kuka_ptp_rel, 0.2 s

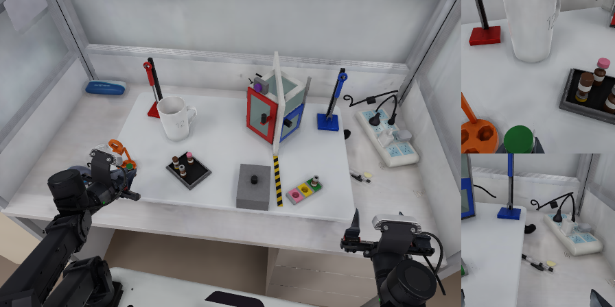R joints 6 1 0 -3 5 -6, 243 -293 102, 100 2 -9, 3 -99 10, 88. L joints 25 45 11 12 37 13, 281 320 74, 91 -23 -35, -23 -97 3, 15. Camera -110 -37 710, 61 13 -78, 18 -98 -2

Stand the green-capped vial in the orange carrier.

L: PTP_REL {A1 4.68, A2 5.86, A3 1.02, A4 2.86, A5 5.37, A6 3.21}
L: GRIP(0.0)
